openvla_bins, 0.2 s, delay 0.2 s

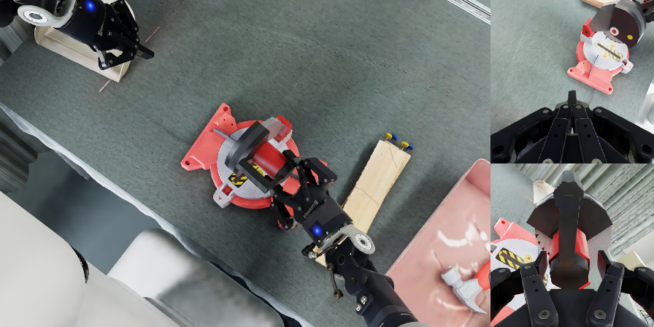R 61 5 994, -57 -71 40, 49 -69 -53, 63. L -173 -192 949, 61 29 73, -9 95 -29, 0. Camera 1102, 0 -29 -96

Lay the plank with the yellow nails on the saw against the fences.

138 141 123 122 127 136 181 128 128 128 128 128 128 0
